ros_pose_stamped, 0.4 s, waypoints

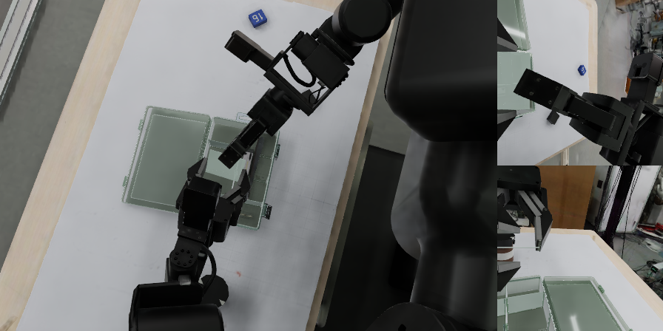R 272 -4 166, 45 77 -45, -1 -51 -86, 31. L 278 27 158, 0 -87 -50, -100 0 0, 60. Camera 176 216 1103, 7 -22 -97, -96 -29 0
right_pose: {position: {x: 0.2717, y: -0.0040, z: 0.1661}, orientation: {x: -0.845, y: 0.116, z: -0.198, w: 0.483}}
right_gripper: {position: 0.0305}
left_pose: {position: {x: 0.2775, y: 0.0270, z: 0.1579}, orientation: {x: 0.612, y: -0.613, z: 0.353, w: 0.353}}
left_gripper: {position: 0.0604}

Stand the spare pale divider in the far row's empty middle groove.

right_pose: {position: {x: 0.2712, y: -0.0034, z: 0.1660}, orientation: {x: -0.845, y: 0.116, z: -0.197, w: 0.484}}
right_gripper: {position: 0.0000}
left_pose: {position: {x: 0.2777, y: 0.0270, z: 0.1579}, orientation: {x: 0.612, y: -0.613, z: 0.353, w: 0.353}}
left_gripper: {position: 0.0585}
